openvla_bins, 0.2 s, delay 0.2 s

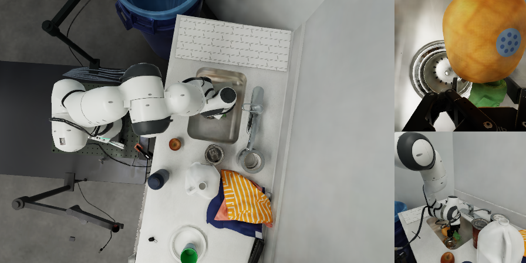R 133 -136 1274, 1 5 100, 99 -16 0, 73. Camera 1131, -1 -6 -100

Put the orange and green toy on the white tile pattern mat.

128 128 128 128 128 128 55
